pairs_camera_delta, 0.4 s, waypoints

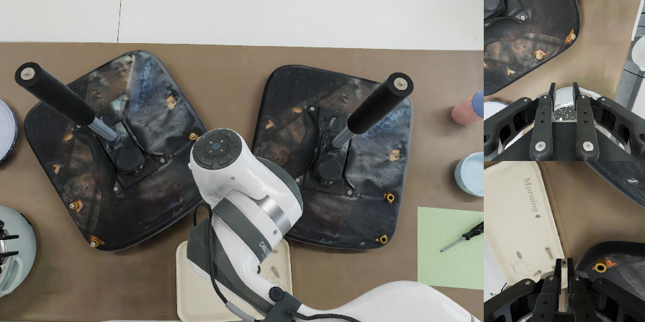R -21 136 722, 4 45 89, 19 -88 44, 9. L -434 158 577, 0 15 99, 6 99 -15, 26. Camera 874, 1 -15 -99

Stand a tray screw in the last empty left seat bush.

R: position x=-18 y=-59 z=-6 rotation rx=+4.9 ry=-29.1 rz=-8.0 grip=-9 | L: position x=+0 y=+0 z=+0 grip=-1
